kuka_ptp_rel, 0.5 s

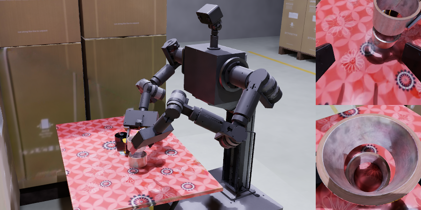R joints 151 -101 12 73 31 -53 -144, 551 95 107, 48 60 -63, 78 -63 -1, 85. L joints -136 -71 124 -85 -69 83 40, 586 218 142, 14 -65 -75, -98 -21 1, 86. Torso joints 503. Base. Camera 1174 1488 847, -44 -83 -34, -89 47 0

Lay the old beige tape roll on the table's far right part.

R: PTP_REL {A1 2.02, A2 -0.39, A3 1.12, A4 1.04, A5 1.56, A6 -2.15, A7 0.00}
R: GRIP(43.7)
